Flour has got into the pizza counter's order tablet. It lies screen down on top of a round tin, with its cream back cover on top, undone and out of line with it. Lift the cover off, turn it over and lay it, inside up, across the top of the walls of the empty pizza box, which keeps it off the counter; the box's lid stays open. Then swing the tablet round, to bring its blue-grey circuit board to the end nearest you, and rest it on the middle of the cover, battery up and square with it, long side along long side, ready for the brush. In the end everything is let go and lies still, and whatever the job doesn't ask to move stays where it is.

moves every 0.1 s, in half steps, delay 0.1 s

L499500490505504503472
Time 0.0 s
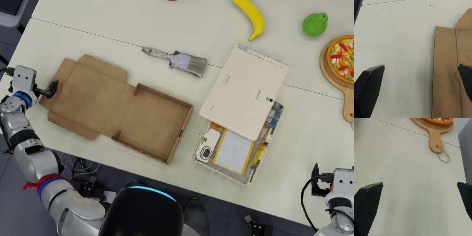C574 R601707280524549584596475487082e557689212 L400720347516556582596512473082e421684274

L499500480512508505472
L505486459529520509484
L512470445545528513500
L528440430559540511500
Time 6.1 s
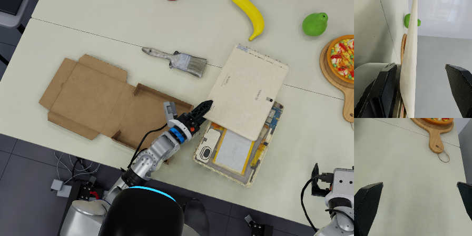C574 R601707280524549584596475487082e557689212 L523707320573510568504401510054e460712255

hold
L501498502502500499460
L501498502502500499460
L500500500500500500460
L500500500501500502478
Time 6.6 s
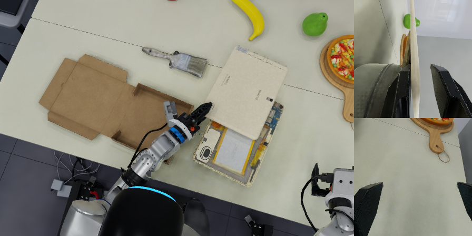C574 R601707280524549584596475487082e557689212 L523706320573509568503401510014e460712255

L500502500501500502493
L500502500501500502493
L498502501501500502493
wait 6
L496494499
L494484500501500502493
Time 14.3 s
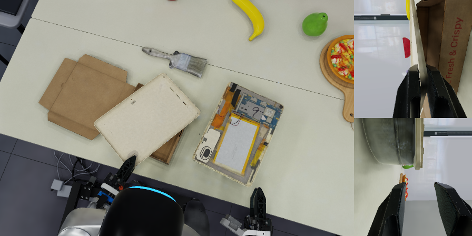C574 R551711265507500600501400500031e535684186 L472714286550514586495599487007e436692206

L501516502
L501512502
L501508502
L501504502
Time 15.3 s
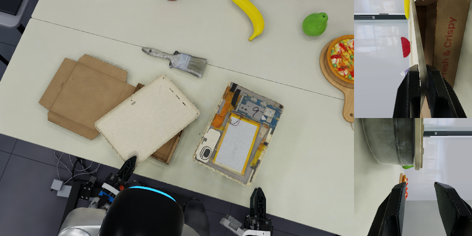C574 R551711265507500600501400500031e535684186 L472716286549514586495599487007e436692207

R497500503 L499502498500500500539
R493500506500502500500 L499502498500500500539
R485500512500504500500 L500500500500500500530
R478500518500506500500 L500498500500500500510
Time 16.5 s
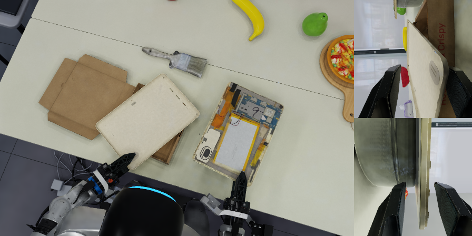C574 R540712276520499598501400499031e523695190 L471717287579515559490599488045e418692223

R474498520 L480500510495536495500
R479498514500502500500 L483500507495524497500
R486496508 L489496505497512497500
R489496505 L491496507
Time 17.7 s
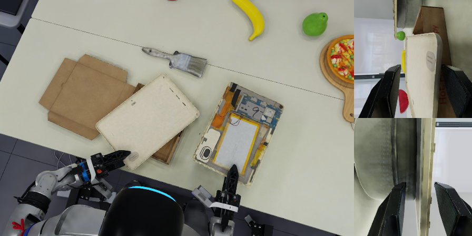C574 R536712280523499597500400499031e519698193 L468718288591515539489599487045e412689236

hold
hold
hold
R500500500500500500469 L500502500500500500460
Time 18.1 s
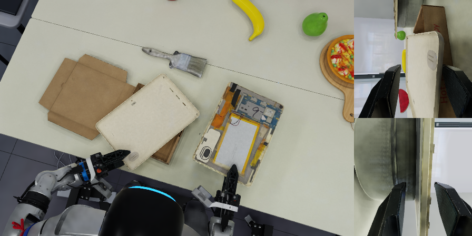C574 R536712280523499597500400499031e519698193 L468718288591515539489599487045e412689236

R500500500500500500469 L500502500500500500460
R500500500500500500483 L499500498500500500469
R500502500498500501492 L501500498500500500489
R500502500498500501492 L501500498500500500494
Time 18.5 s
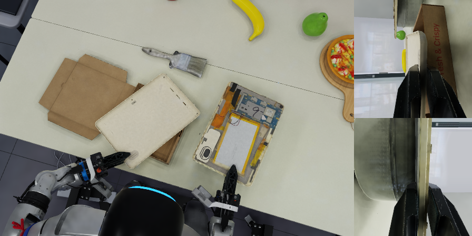C574 R536712280523499597500400499009e519698193 L468718288591515539489599487006e412689237

R500502500500500500492 L502500499500500500494
L500500500500500500494
hold
hold
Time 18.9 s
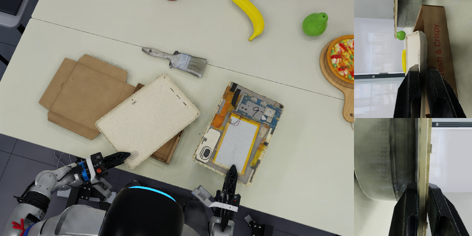C574 R536712280523499597500400499009e519698193 L468718288591515539489599487006e412689236

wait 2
R500496500 L500496500
R500492500 L500490500
R506484498498494501492 L508482498500494500494
R510476497500486500492 L514478498502490499494
R524476497501466502492 L528480495502476499494
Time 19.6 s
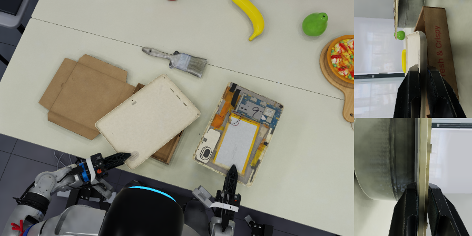C574 R536711280519501598500400501009e524696193 L469716287590516541489598486006e413689233

R541480499504454501492 L537486492502468501494
R555482504505444503492 L545490492502462501494
R562484506505442505492 L549494491505462505494
R565484509505442505492 L549498491503464503494
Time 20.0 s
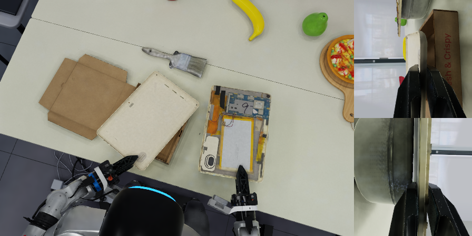C574 R541710280490503599498400502009e540691194 L475715286580516557492598484006e418692223

R565484511504442505492 L549500491503466503494
R564484514504446505492 L539506491503478503494
R558488515504450507492 L531510492503486503494
R539498508503464510492 L520512490
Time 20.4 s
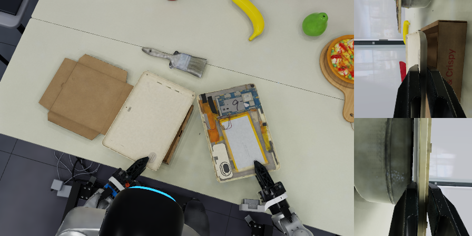C574 R551710283450503586497400501009e558685211 L481716285567517573492599485006e430696213

R530502504502480508492 L512510492
R520504497502494506492 L511506493
R515504500 L509500493
R511498501 L511496495
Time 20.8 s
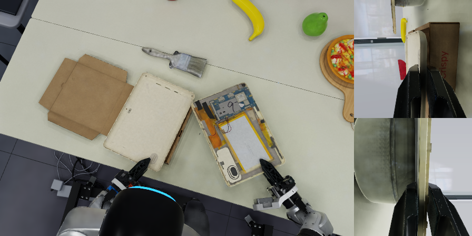C574 R553712283441499581501400500009e561685221 L481718285565517574491598485006e432696213

R509496504 L511496495
R509494504 L511496495
R509494504 L507496496
R509494504 L506496498
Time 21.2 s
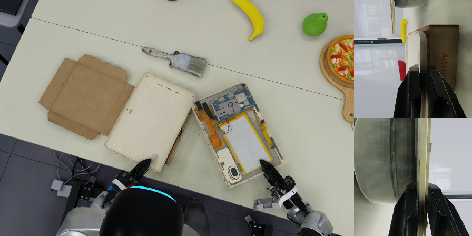C574 R554712283441499581502400500009e561685222 L482718285566517574492598485006e432696213

R509494504 L504496499
R509494504
R507494502
R507494502
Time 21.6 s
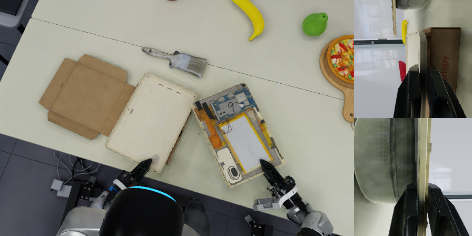C574 R554712283441499581502400500009e561685222 L483718284566516573492599485006e432696212

R505496503
R504496501
R502496501
hold
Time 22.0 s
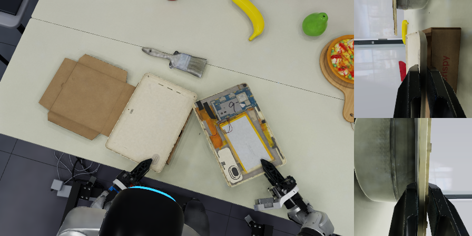C574 R554712283442500581501400500009e561685222 L483717285566516573492599485006e432696212

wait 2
R501498502500500500528 L500502500498500501534
R500498500500500500528 L500502500498500501534
R500496500502500499521 L500502500498500501525
R498496501502500501505 L500500500499500498506
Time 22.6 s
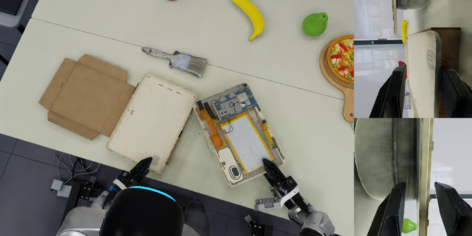C574 R555712283442501581500400501033e561685222 L483717285566517573492599485036e432696212

R499496502 L498502501
hold
hold
hold
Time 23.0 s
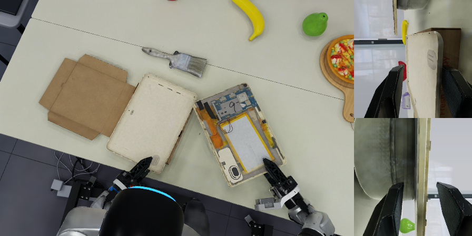C574 R555711283442500581500400500036e561685221 L483718284566516573493599484039e432696212

hold
R493500496500506500500 L495500495
R488502493500514500500 L488500493
R476496488502532499500 L473500485
R466488489504546499500 L460498482
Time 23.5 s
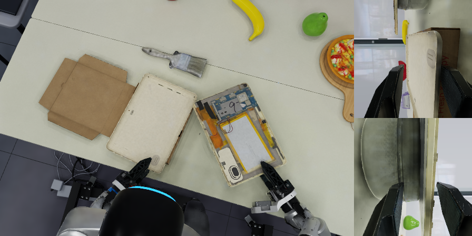C574 R552714281449503586501400503036e558686213 L481717283566516573494599484039e430694212

R458476491508556500500 L443488491502504499500
R457476495507560496500 L437476503503508497500
R456474500509562495500 L426460526505514495500
R454478498506562492500 L423448544506516492500
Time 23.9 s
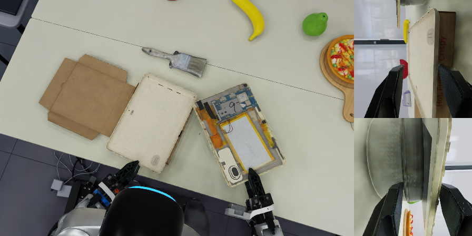C574 R545714278478501598504400502036e546690197 L473715282570515570494599485039e423689214

R449488497502556491500 L419442553510520491500
R444492499500552494500 L417440554512522491500
R454494500498536494500 L428458532513524496500
R461494500499524496500 L438472515514524498500
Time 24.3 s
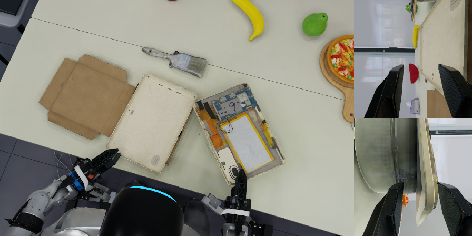C574 R539712277516499599502400499036e525695191 L461707289580508559497600491039e412682225

R471496500499508498500 L457492493513522503500
R477496500 L470508481513520509500
R482496501 L479506483511514509500
R484496500 L481502493508510508500
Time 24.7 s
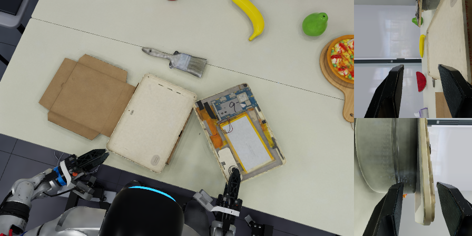C574 R537712277524499597500400499036e518696191 L455705287587504548497600497039e409679231

R484496500 L486500502506504507500
R484496500 L489500505504502505500
R486496502 L492498508504500505500
R492498500 L492498508504498505500
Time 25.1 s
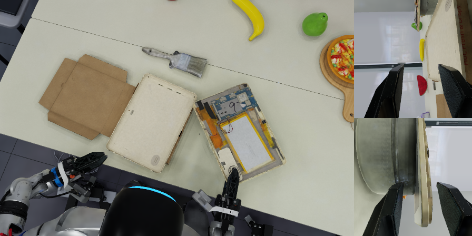C574 R536712277523499597500400499036e518696191 L454706286589504545496600499039e409679231

L492496508504498505500
L492496508504498505500
L493498506
L495500505
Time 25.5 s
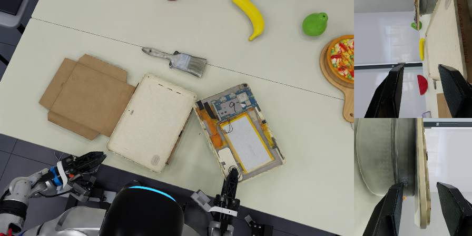C574 R535712277523500597500400500036e518696191 L453705286589505545495600500039e409679231

L497500503
hold
hold
hold
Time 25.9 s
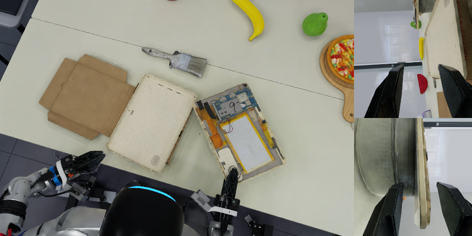C574 R535712277523500597500400500036e518696191 L453705286589506546494600500039e409679231

hold
R500500500500500500464
R500498500500500500464
R500498500500500500478
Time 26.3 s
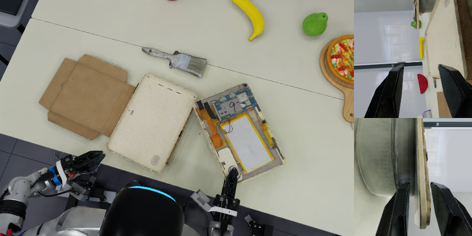C574 R535712277523500597500400499016e518696191 L453705287589505546494600500039e409679231

R500500500500500500492
R500500500500500500492
R500500500500500500492
R500494500
R500490500
R502482499501494498492
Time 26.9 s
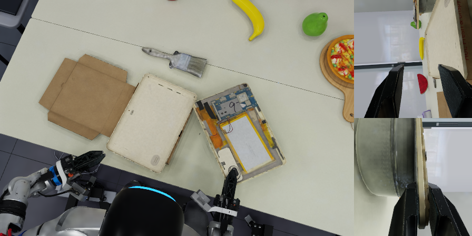C574 R535711277523500597501400500009e518696191 L453705287589506546494600500039e409679231

R506476500503488497492
R510474499509474493492
R520472497512464492492
R524472496518454489492
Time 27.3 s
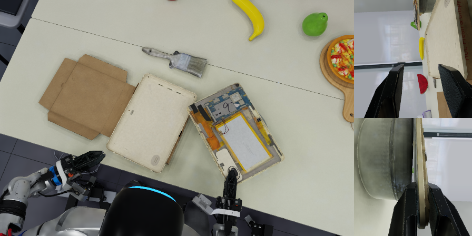C574 R535710276507502600497400502009e527693190 L453705286589506546494600500039e409679231

R526470495520448490492
R524464496520446490492 L501490498502504501500
R520458497521448492492 L503480495502506501500
R512452499519446493492 L514458490505514503500
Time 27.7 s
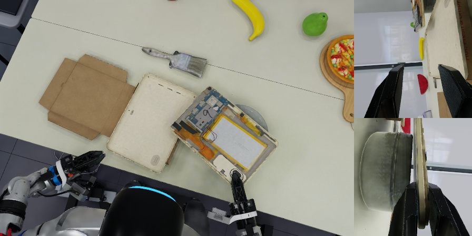C574 R536710275475499597491400497009e543687192 L453705286589506545493600501039e408678232

R510448499517446493492 L523442487509522502500
R505444503513444494492 L543438492515530500500
R504440505513444496492 L556446501518532497500
R501436512512442497492 L567474517516534491500
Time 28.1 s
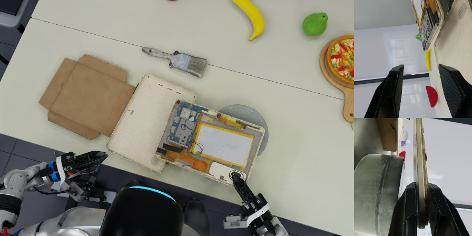C574 R534705273437500578488401490009e556680203 L459695285595505530492599509039e407674237

R499440513508442498492 L573498530513534488500
R499452513502446499492 L561522539508538490500
R504452515502452501492 L548536539502542493500
R506464513501466504492 L529542529492542500500
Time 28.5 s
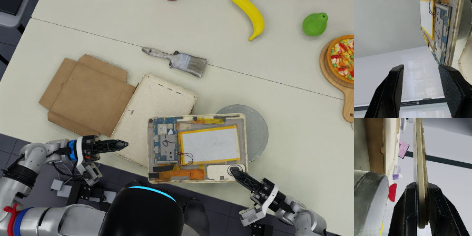C574 R532698275413503550488402485009e563676216 L472692292600494505505597523039e410679254

R509470510499480504492 L516540520487542504500
R510474508502492506492 L503530510487532506500
R509470512508500506492 L498524507489522507500
R509466512512502507492 L494514502493510506500
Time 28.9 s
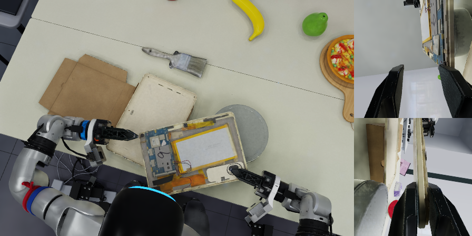C574 R532699275409506540489401490009e565676222 L474696295599494485509598517039e416683267

R511464516514504506492 L499504502497506503500
R511464516514504506492
R509464516514504506492 L501496504
R508468514512504505492 L503496503
